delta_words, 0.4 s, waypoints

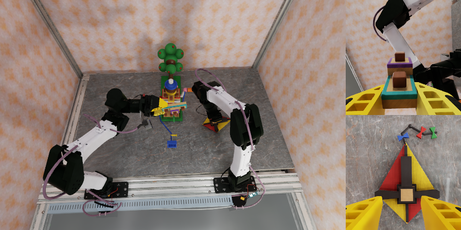R 234 856 527, 46 88 11, 16 4 -99, 47. L -28 611 410, 99 -8 -8, 10 97 20, 31. Camera 956, 0 85 52, 100 0 0

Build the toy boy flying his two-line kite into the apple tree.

R right 10 down 9 near 4 tipnear 1 tipright 5 close 1 L right 0 tipaway 0 close 31
